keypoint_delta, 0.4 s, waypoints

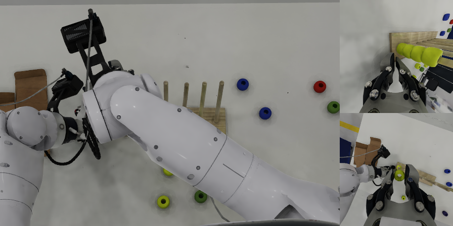R -119 806 369, -23 81 55, 93 0 38, 28. L -147 1034 344, 62 74 26, 77 -64 -1, 0. Camera 1052, 0 94 35, 100 0 0

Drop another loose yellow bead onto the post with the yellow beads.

R495500514510500504489500495 L500500500
